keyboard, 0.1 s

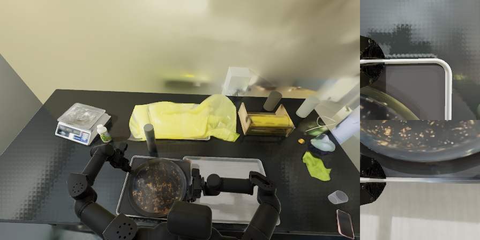R 96 1171 310, -10 99 -9, 99 10 -8, 5. L -357 1168 511, 11 99 7, 99 -11 -8, 5. Camera 1235, 2 76 65, 100 -2 0

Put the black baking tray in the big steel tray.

R> d6 x5 L> d6 r1 x5
